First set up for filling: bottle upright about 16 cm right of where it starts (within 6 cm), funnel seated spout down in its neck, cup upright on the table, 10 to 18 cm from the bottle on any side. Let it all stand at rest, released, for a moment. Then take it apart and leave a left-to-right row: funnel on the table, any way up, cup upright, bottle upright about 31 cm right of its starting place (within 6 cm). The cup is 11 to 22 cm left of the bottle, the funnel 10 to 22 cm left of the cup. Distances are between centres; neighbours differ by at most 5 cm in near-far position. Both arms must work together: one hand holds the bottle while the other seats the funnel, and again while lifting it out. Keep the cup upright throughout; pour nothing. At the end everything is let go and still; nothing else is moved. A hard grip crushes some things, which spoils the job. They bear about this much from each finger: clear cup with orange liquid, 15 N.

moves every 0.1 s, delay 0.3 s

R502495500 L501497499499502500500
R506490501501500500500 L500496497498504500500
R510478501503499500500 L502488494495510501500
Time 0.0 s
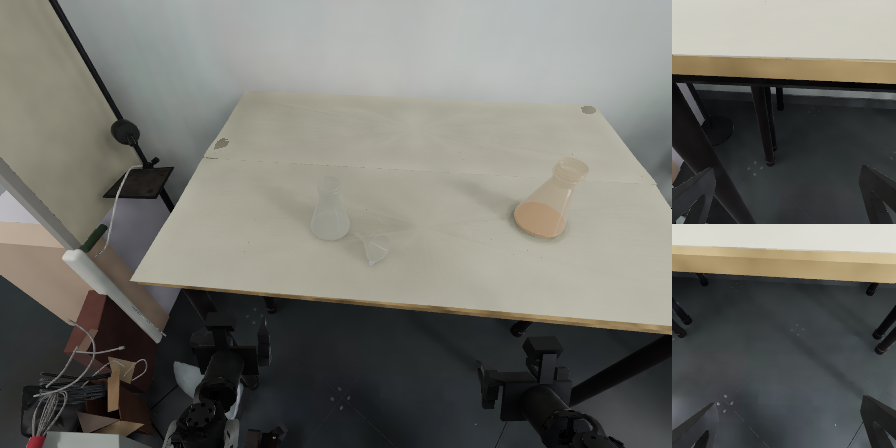C548 R575651301497560580600503501089e572634150 L453651324501536593600503498090e457641165 E500549

R514470501504499500500 L503483492493514501500
R517462501504498499500 L502476492493516502500
R517460501504497500500e527501506 L503476492492517502500
R518458503505497500500e530502508 L507475494492518503500
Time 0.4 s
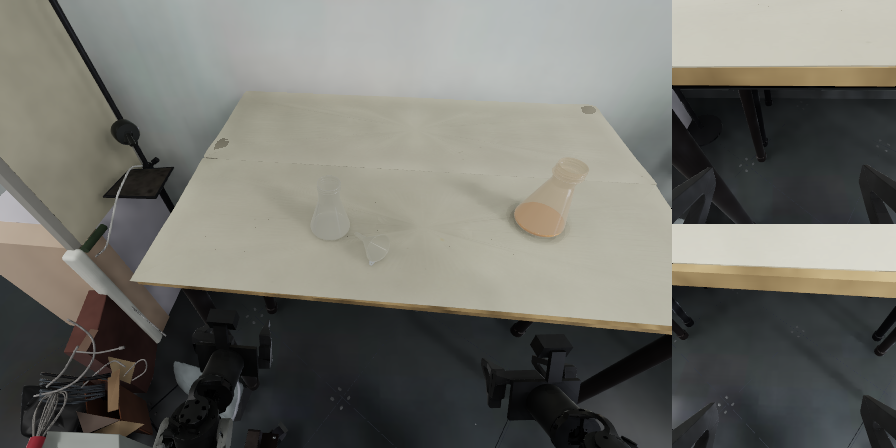C548 R578645301496558581600503502089e574634150 L455648322513541590599503485090e449640166 E500549

R518458504505498499500 L508474498493518504500
R518463510504498499500 L510472501493519504500
R518466516504497500500 L510472502493519504500e433485540
R519472524505497500500e539507531 L509473503494518505500e433480544
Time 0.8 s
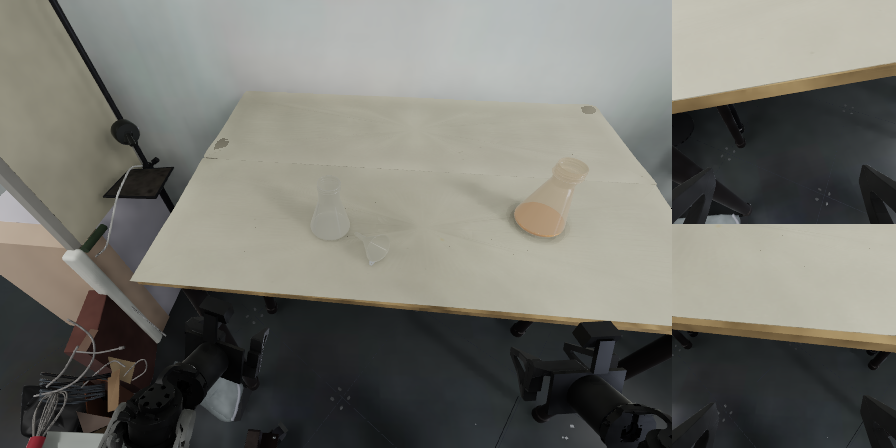C548 R585632300494555583600503505089e582635152 L458641318530552580593502464090e432638169 E500549

R522476528505498498500 L511473502493519506500e428472548
R516485522503499498500 L508478502495515505500e435470542
R515484522503499499500e535499524 L511478503494517506500e423455551
R517483525503498500500 L513479504493519507500e416440561
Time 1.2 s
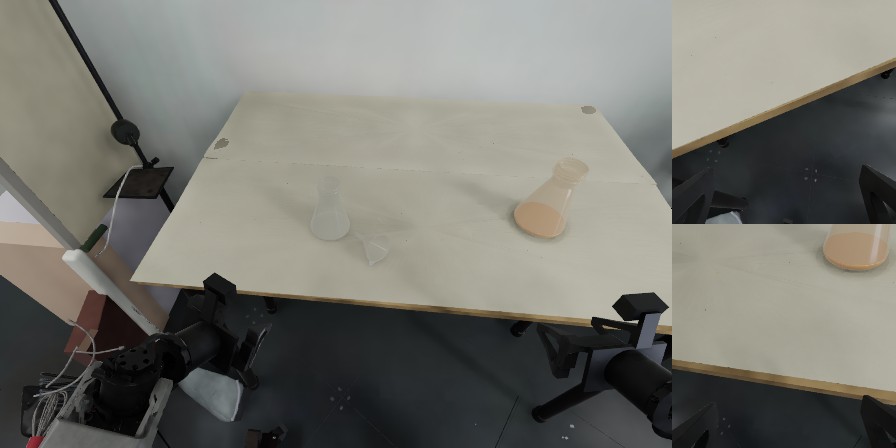C548 R593620308491550586600504509089e594637162 L461632318544560566582502443090e409632183 E500549

R515486521503499499500 L510482505494517507500e424440558
R518483523504499498500 L512481509494519509500e426433570
R518482525504498500500e536492524 L515481512493522510500e430426581
R515487521e539487518 L512483512494519510500e441431574
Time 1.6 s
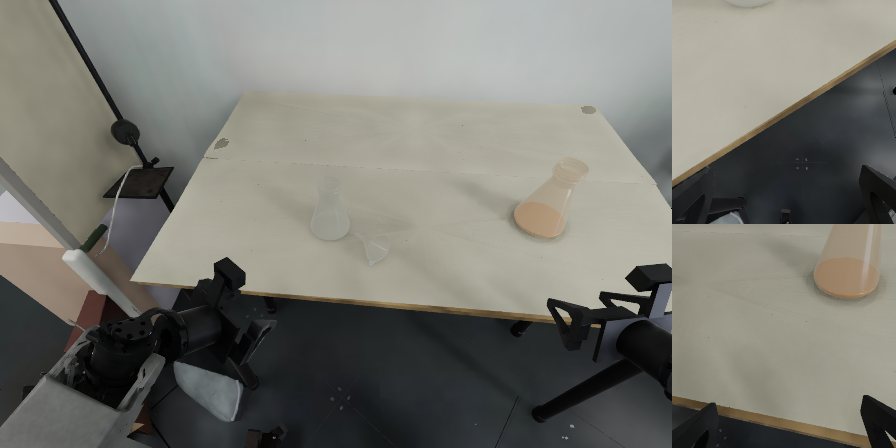C548 R598615315489548587599503511089e606637170 L466627318552564557573501432090e394624193 E500549

R519482523503499497500 L513480516494521511500e449430581
R520481526504499498500 L514479518494522512500e458431586
R514484522504499500500e532486519 L512481516494520511500e467437576
R515484522503499500500e538480517 L515480518494523512500e474437583
